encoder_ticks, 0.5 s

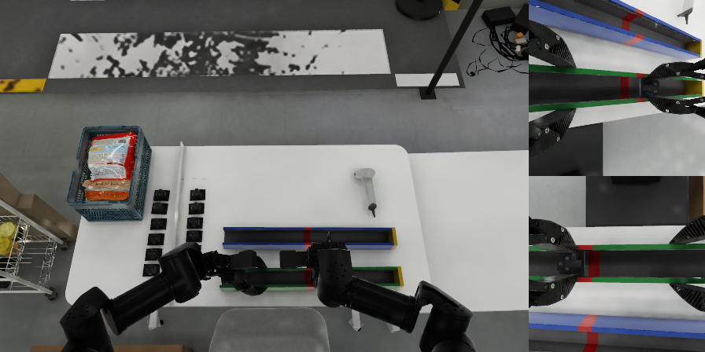R joints -35 -35 71 -107 37 67 76, 355 -151 74, 0 1 -100, 100 -3 0, 32. L joints -42 40 -79 -90 18 20 -36, 360 16 53, -2 -62 -79, -100 3 0, 62. Camera 70 6 1362, 45 0 -90, -4 -100 -1
1646,1649,2858,834,2474,2808,2915,32,1566,2507,1155,1025,2247,2278,1635,62

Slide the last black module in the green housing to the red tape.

1634,1680,2876,848,2486,2829,2923,0,1566,2507,1155,1025,2247,2278,1635,22
